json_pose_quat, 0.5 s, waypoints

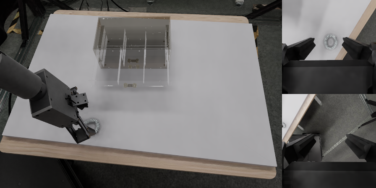R 366 -468 338, -1 0 -100, 1 -100 0, 74. L 396 18 49, 17 -5 -98, -30 -95 0, 71. Camera 418 -231 566, 24 37 -90, 78 -62 -5
{"right": {"position": [0.366, -0.468, 0.338], "rotation": [0.002, -1.000, -0.003, 0.003], "gripper": 0.074}, "left": {"position": [0.396, 0.018, 0.049], "rotation": [0.011, 0.984, -0.153, 0.087], "gripper": 0.071}}

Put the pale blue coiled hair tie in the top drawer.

{"left": {"position": [0.395, 0.019, 0.044], "rotation": [0.011, 0.986, -0.148, 0.080], "gripper": 0.073}}
